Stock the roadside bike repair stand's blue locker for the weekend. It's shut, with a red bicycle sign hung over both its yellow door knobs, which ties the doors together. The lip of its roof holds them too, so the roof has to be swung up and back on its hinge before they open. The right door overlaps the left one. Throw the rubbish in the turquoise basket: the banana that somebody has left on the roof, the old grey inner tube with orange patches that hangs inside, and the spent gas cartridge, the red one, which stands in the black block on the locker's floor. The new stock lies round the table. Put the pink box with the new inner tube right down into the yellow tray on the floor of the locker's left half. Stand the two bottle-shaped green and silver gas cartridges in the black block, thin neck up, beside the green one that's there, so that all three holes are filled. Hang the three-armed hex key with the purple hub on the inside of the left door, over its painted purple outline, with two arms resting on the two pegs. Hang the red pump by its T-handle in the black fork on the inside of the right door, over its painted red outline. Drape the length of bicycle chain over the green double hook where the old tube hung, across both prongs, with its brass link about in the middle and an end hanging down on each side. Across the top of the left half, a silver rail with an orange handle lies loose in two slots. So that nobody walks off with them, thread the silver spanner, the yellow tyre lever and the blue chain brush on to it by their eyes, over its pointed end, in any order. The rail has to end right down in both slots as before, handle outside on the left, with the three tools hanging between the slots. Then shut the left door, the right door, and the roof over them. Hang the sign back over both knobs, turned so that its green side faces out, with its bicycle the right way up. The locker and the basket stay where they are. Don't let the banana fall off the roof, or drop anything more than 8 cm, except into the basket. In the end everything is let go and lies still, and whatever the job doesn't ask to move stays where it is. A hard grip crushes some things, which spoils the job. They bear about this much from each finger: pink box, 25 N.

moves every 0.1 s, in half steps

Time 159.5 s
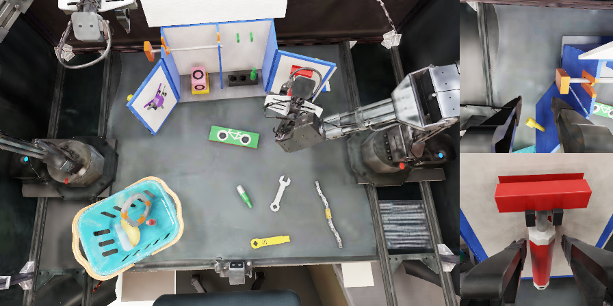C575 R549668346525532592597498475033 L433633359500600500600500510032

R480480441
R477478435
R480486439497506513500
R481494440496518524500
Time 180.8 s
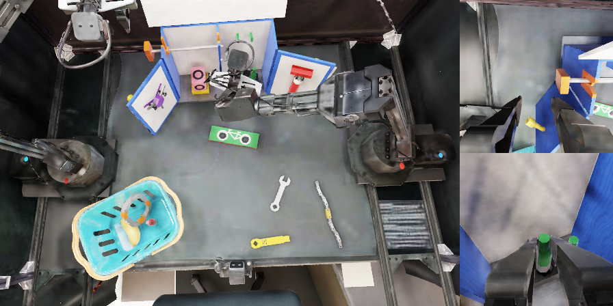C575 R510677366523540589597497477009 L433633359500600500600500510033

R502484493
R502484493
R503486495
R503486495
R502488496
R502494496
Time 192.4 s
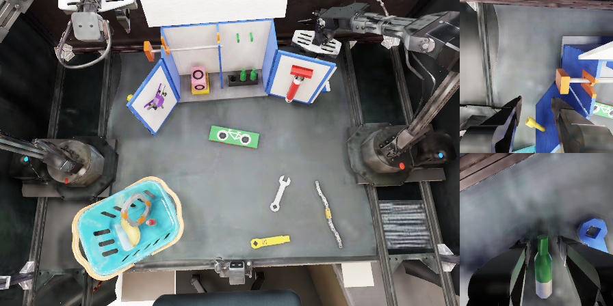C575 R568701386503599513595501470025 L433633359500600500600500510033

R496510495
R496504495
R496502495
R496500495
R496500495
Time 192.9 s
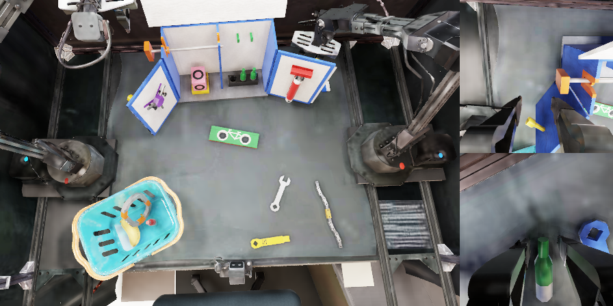C575 R568702386503599513595501469025 L433633359500600500600500510033

R496502495
R497500497
hold
hold
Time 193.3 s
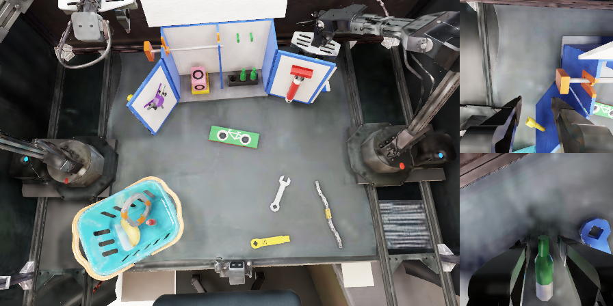C575 R568702385503599513595501470025 L433633359500600500600500510033

hold
R499498498500500500474
R499498498500500500474
R498498501502500499488
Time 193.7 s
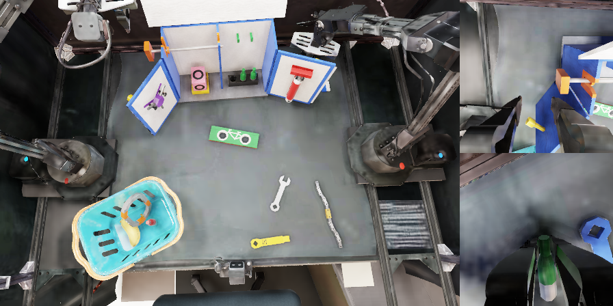C575 R568703385503599513595501470009 L433633359500600500600500510033

R500500500500500500492
R501498502500500500492
R500498500500500500492
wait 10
R500476503
R498452504
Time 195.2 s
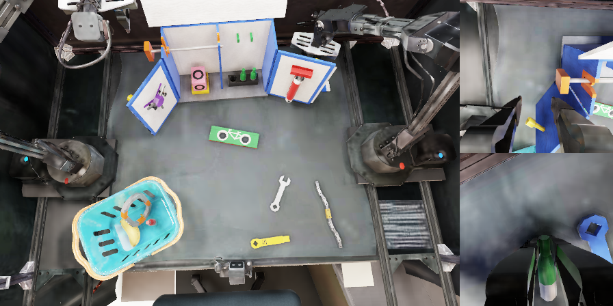C575 R569701384505599512595499470009 L433633359500600500600500510033

R497434505
R495426509
R490404506517498502492
R484384503528494500492
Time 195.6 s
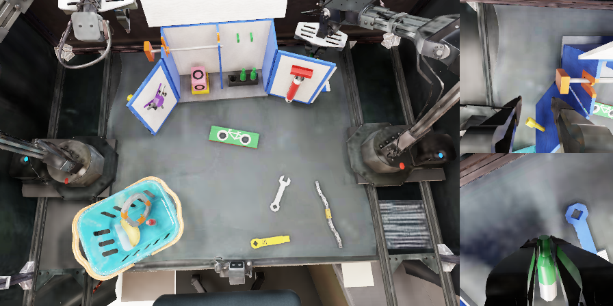C575 R569688385505598517595500470009 L433633359500600500600500510033

R475368498537490498492
R470370492537490498492
R468368490539490496492
R467366491539492496492
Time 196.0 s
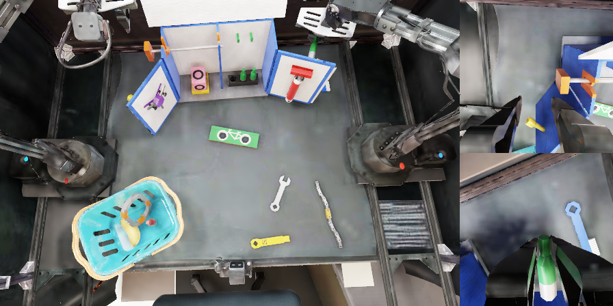C575 R564666382506592538597504475009 L433633359500600500600500510033

R464366488539492496492
R460368489539490496492
R456370485540490498492
R452372483540492498492
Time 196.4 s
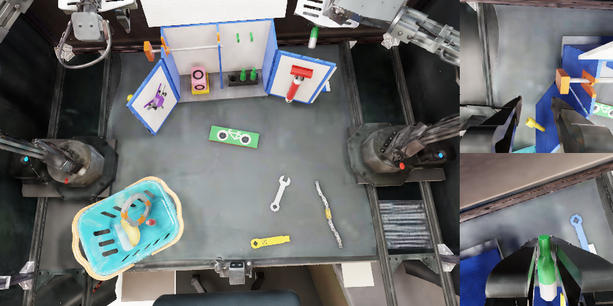C575 R559647380506583555598506481009 L433633359500600500600500510033

R445376478539492496492
R441378476539492496492
R430386470540492498492
R422394463539492496492
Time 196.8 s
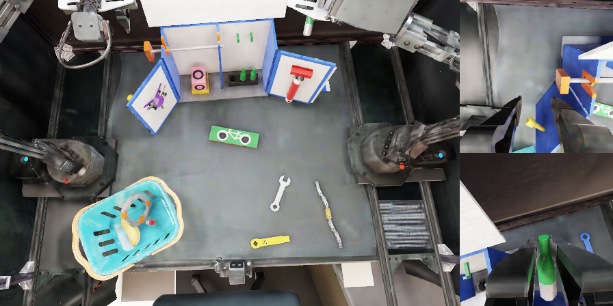C575 R548624373504566575599508488009 L433633359500600500600500510033

R420426463536492496492
R419452466530494496492
R421470467527494495492
R425494469526496497492
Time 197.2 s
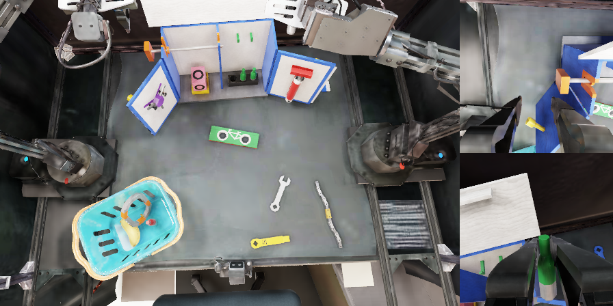C575 R536616367502552585600507493009 L433633359500600500600500510033

R425516466527494498492
R426532468527494495492
R433546473527494495492
R441562476526494494492
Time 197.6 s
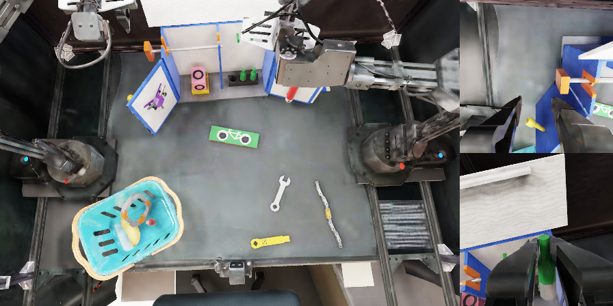C575 R525620362500541591600508496009 L433633359500600500600500510033

R445566478526494494492
R463546487518496493492
R466548487518494493492
R466562487522494495492
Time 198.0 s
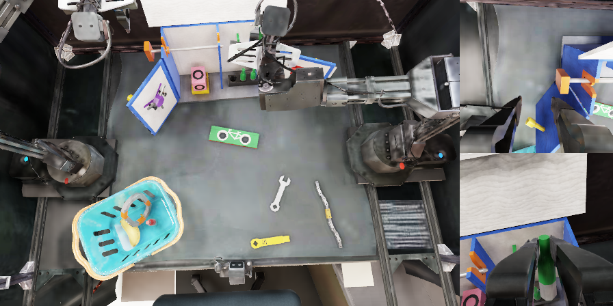C575 R518630359499528596600506500009 L433633359500600500600500510033

R459576482526494494492
R470552486518494493492
R473554489518494493492
R472562492522496495492
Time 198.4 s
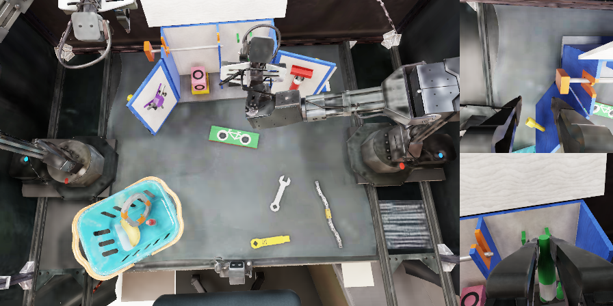C575 R512640357496518598600504503009 L433633359500600500600500510033

R468578490526494494492
R477554488518494493492
R480554491519496495492
R478564492522496495492
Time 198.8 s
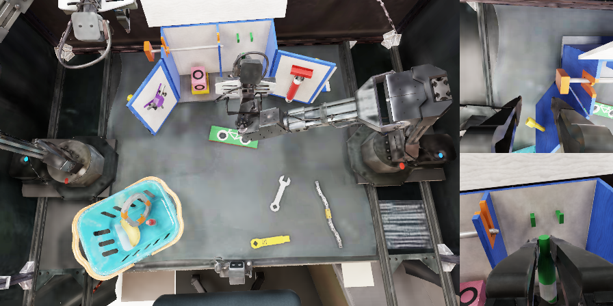C575 R508651356494506600600502505009 L433633359500600500600500510033

R475578492525494495492
R481554493517494496492
R483552498517494496492
R484556506520496496492
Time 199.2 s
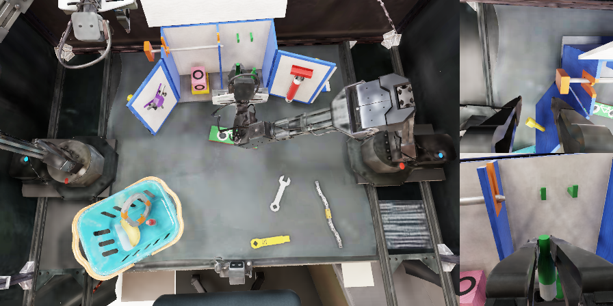C575 R505660356492497600600500508009 L433633359500600500600500510033

R486558509520496496492
R488548510519498497492
R491528511511500501492
R495510509507502502492
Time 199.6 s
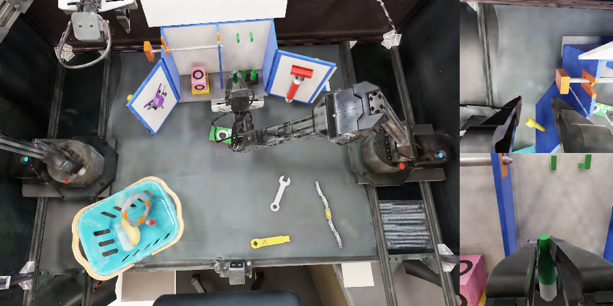C575 R503669356489488599599496511009 L433633359500600500600500510033

R496500508
R499498506
R501498507
R500502516
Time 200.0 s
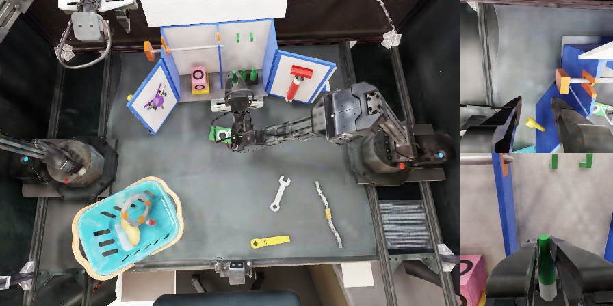C575 R503670356489487599599496510009 L433633359500600500600500510033

R499506524
R499510527
R498508523
R497508518
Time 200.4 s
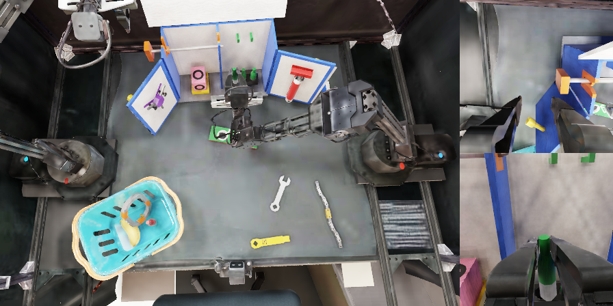C575 R503671360490486599599497510009 L433633359500600500600500510033

R497508515
R497508518
R497506518
R497504513
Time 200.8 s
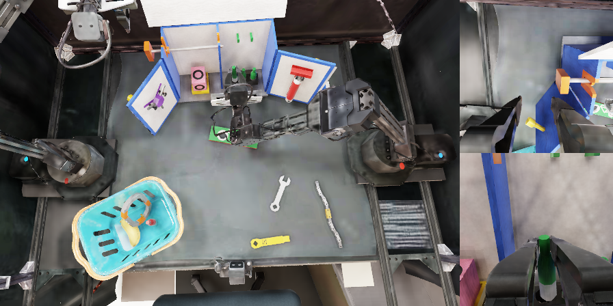C575 R502673362490486599599496510009 L433633359500600500600500510033

R498500504
hold
hold
R498502507
R497506513
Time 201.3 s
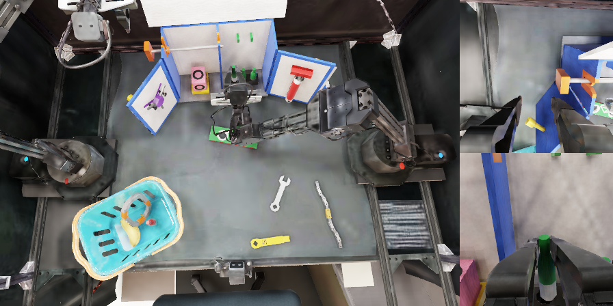C575 R502673363490486599599497510009 L433633359500600500600500510033

R497504513
R500506516
R499506514
R499504511
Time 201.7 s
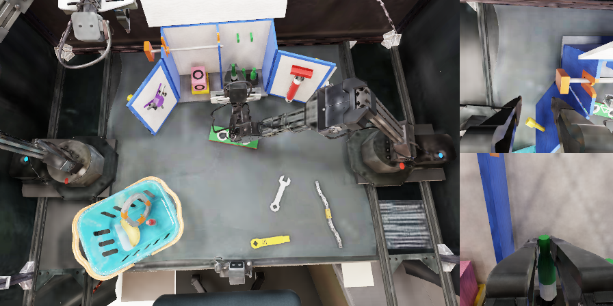C575 R502674365490486599599497510009 L433633359500600500600500510033

R499502506
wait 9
R500504500
R500510500
R500510500
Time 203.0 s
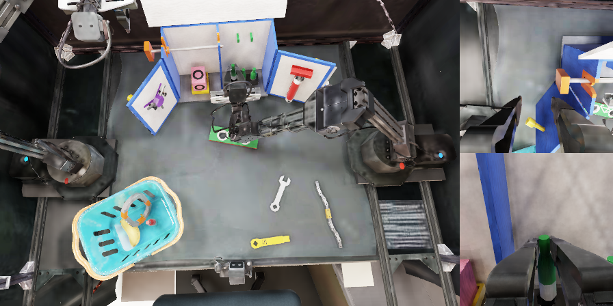C575 R502675365490486599599497510009 L433633359500600500600500510033

R500514500
R500514500
R501510502
R500510500
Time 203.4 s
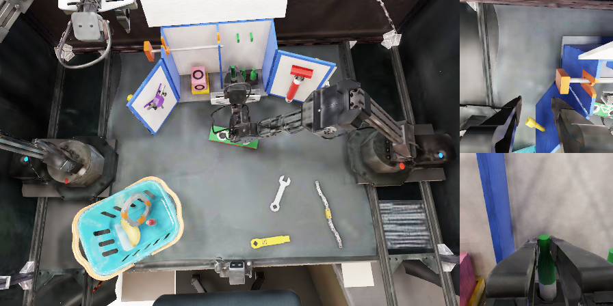C575 R502678365490486599599497510009 L433633359500600500600500510033

R500512500
R500510500
R502510499
R502514499
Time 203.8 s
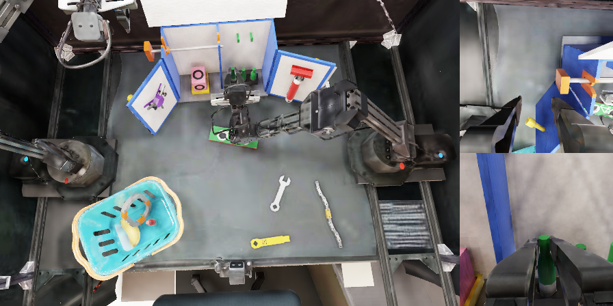C575 R502680365490486598599497510009 L433633359500600500600500510033

R502512499
R502514499
R503512500
R502512499
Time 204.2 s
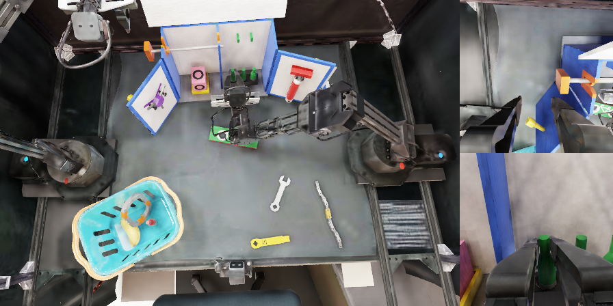C575 R502682365490486598599497510009 L433633359500600500600500510033

R503506500
hold
hold
hold
hold
R503504500
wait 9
R501500502500500500514
R501500502500500500510
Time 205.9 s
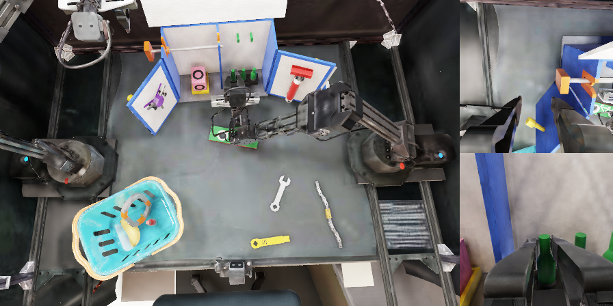C575 R502683365490486599600497510015 L433633359500600500600500510033

R500500500500500500507
hold
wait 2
R501500476
R502502452
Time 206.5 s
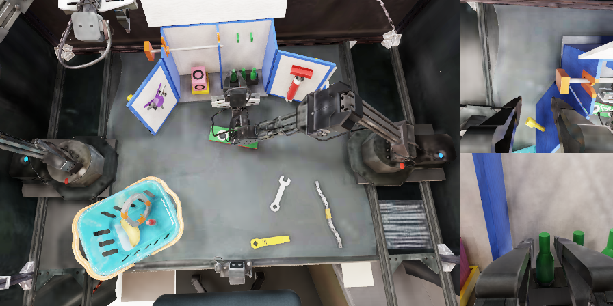C575 R503683365491486599600498509018 L433633359500600500600500510033

R503504435
R503508425
R510510419490496498500
R519510417481496495500
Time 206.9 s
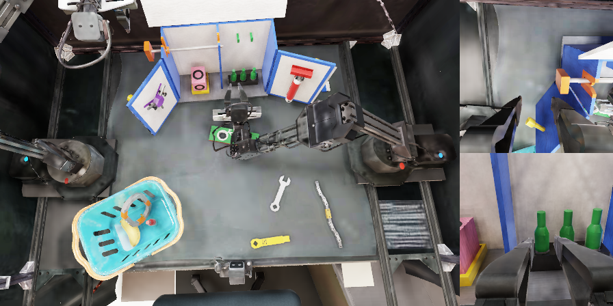C575 R504685353490489599600497509018 L433633359500600500600500510033

R519502414473496496500
R511492439482498500500
R517490439482498500505
R529492434477500498505
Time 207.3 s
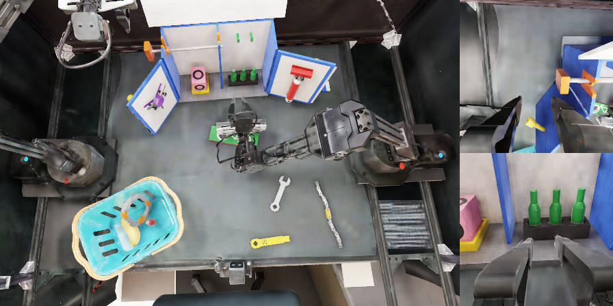C575 R507686342490502599599497510021 L433633359500600500600500510033

R534488422475498498500
R521490438482496497500
R527488441480496498500
R537492438476498496500
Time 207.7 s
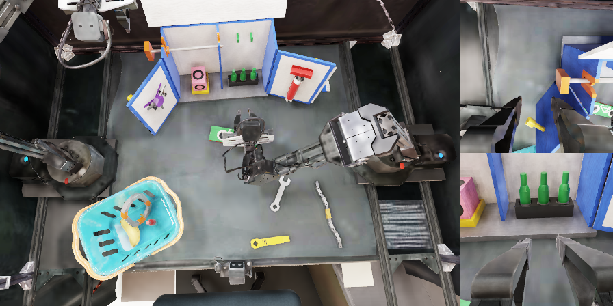C575 R511686333489514599599497511023 L433633359500600500600500510033

R542490426473496496500
R528492443482496497500
R532492445482496497506
R541492443479498497506
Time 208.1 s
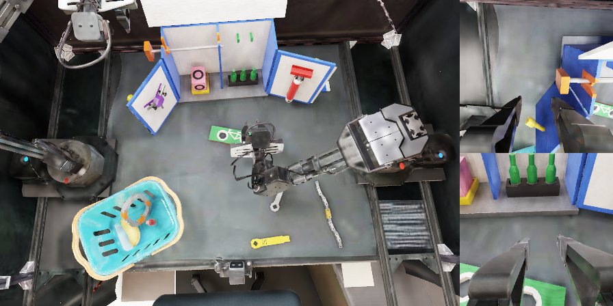C575 R518685322489528595599497512027 L433633359500600500600500510033

R548488429473498496500
R532492445482496497500
R537492448482496497500
R545494444478498495500
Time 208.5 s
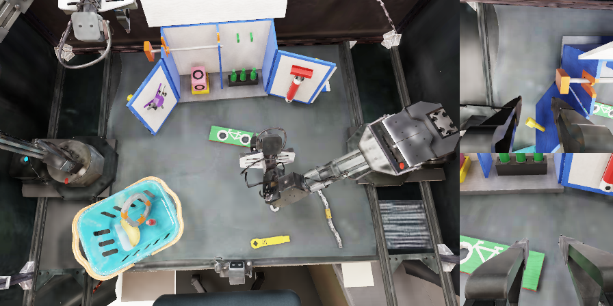C575 R524684312489541591599498513028 L433633359500600500600500510033

R552490431473496496500
R537494448482496497500
R540494451482496497506
R546496446479498494506
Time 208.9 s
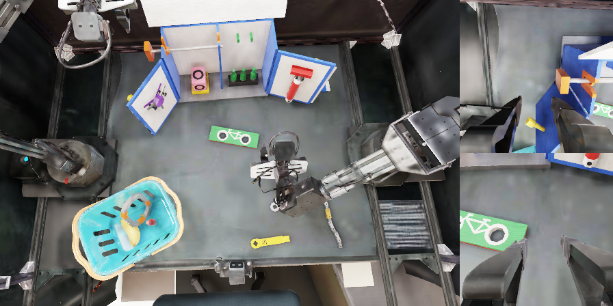C575 R531683303489552584599498514032 L433633359500600500600500510033

R553494435475496495500
R538496452483496496500
R542496454482496497500
R550496448479496494500
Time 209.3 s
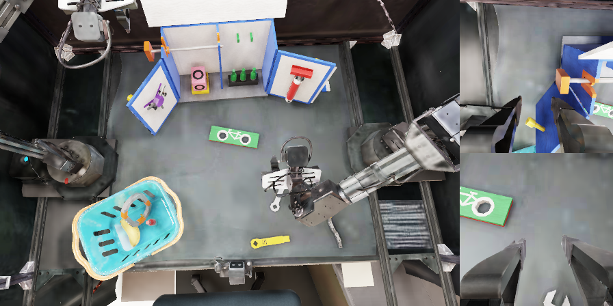C575 R539682294490563577599499514034 L433633359500600500600500510033

R557494437475496495500
R540498454483496496500
R542498454482496494500
R550498448479496494500
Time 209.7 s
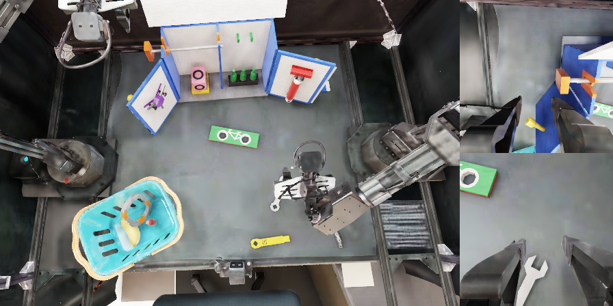C575 R546681285490573568599499515034 L433633359500600500600500510033

R558498436475494495500
R544500456483496496500
R545502457482496494500
R551502452478498495500
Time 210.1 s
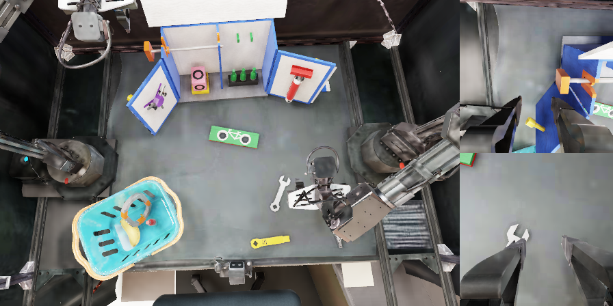C575 R553680277491580559599499516034 L433633359500600500600500510033

R561500439475496495500
R544502456483496496500
R545504454483496496500
R553506451479498497500
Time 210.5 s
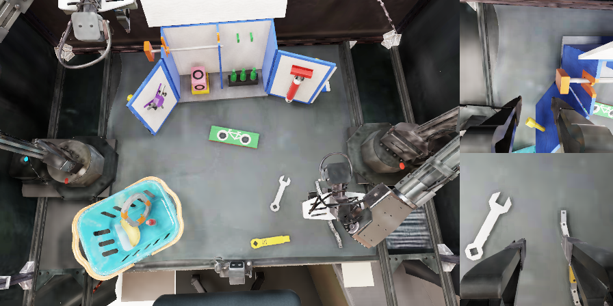C575 R561680269492587548598500518034 L433633359500600500600500510033

R558508444478498495500
R545506457483496496500
R537514466486498496500
R534518472486498496500
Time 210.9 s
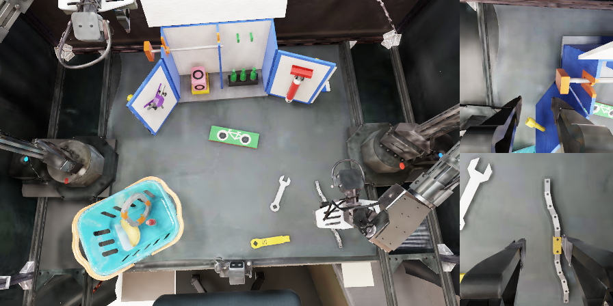C575 R569681260493593536598501518034 L433633359500600500600500510033

R531520474489498496500
R526518478490498498500
R523516481493498498500
R521514485495498497500
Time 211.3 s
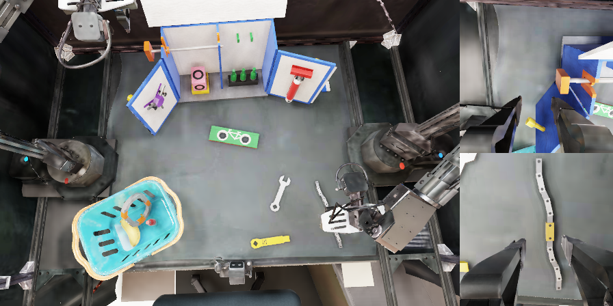C575 R572682256493595529598501518034 L433633359500600500600500510033

R519514489495496497500
R519514489
R517514489496498498500
R517514489
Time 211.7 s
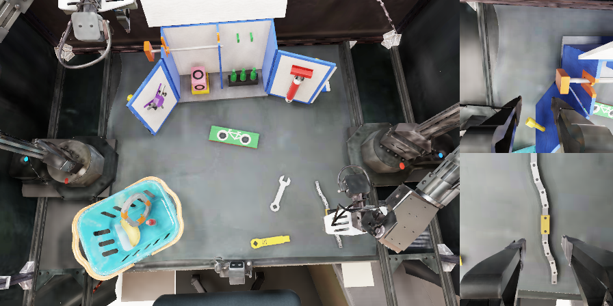C575 R574684254493596526598502519034 L433633359500600500600500510033

R512510493
R512508498
R508508501
R506506501
R507508499
R507508499
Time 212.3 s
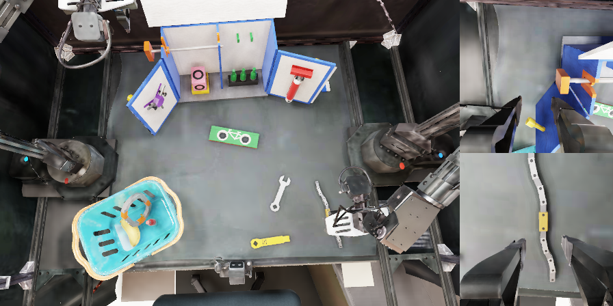C575 R575684253493597525598502519034 L433633359500600500600500510033

R506506501
R504506502
R501504502
hold
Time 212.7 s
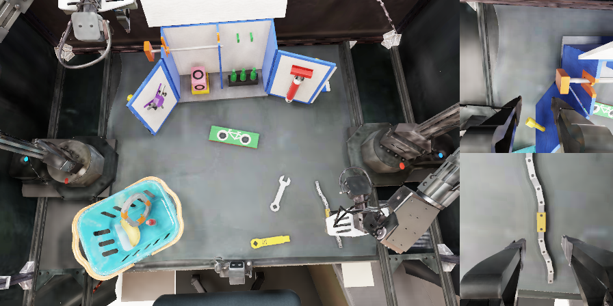C575 R576685253494596526598501519034 L433633359500600500600500510033

hold
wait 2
R502530499499502498500
R502552496
R501556494499504498500
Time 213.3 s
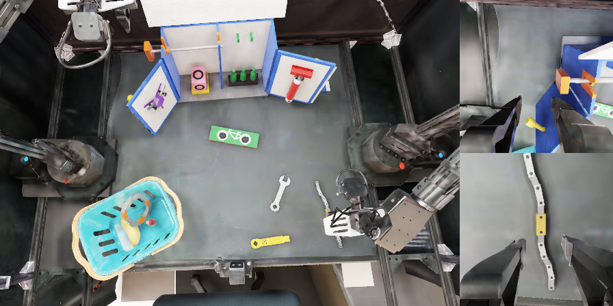C575 R576689253494597526598501519034 L433633359500600500600500510033

R502536496
R498530501
R498528501
R498528504498504501500
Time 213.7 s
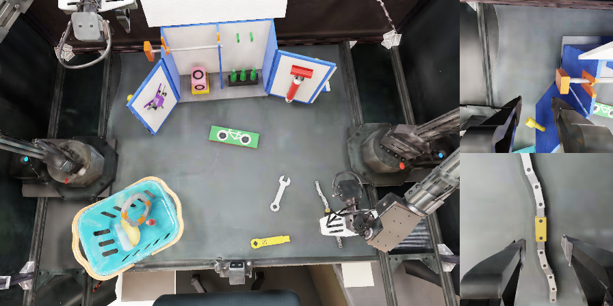C575 R576696253496597525598500518034 L433633359500600500600500510033

R495524507
R495520507
R495516507
R495516507
